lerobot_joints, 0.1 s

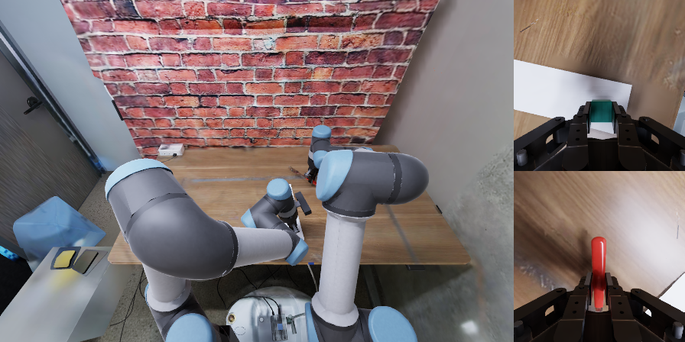R joints -188 -57 91 -124 -90 130, 666 -209 53, -1 1 -100, -67 74 1, 14. L joints -232 -77 128 -155 -96 23, 393 -74 62, 7 -25 -96, -97 -26 0, 23. Camera -92 64 895, 70 0 -71, -3 -100 -3
{"right_j1.pos": -188.2, "right_j2.pos": -57.1, "right_j3.pos": 91.2, "right_j4.pos": -123.6, "right_j5.pos": -89.9, "right_j6.pos": 129.5, "right_grip.pos": 16, "left_j1.pos": -231.7, "left_j2.pos": -77.4, "left_j3.pos": 128.1, "left_j4.pos": -154.7, "left_j5.pos": -95.9, "left_j6.pos": 22.5, "left_grip.pos": 27}

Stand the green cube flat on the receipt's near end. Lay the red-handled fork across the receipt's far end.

{"right_j1.pos": -188.2, "right_j2.pos": -57.4, "right_j3.pos": 91.0, "right_j4.pos": -123.6, "right_j5.pos": -89.9, "right_j6.pos": 129.5, "right_grip.pos": 0, "left_j1.pos": -231.7, "left_j2.pos": -77.4, "left_j3.pos": 128.1, "left_j4.pos": -154.7, "left_j5.pos": -95.9, "left_j6.pos": 22.5, "left_grip.pos": 0}
